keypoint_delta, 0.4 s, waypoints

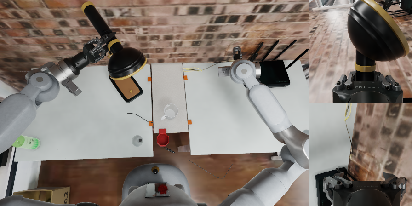R 423 864 518, 29 72 63, -20 -60 77, 101. L -146 580 437, 76 1 65, -8 99 8, 43. Camera 1148, 0 95 31, 100 0 0

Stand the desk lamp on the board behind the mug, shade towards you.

R500500500501503496499498503 L620561540538454445531541451
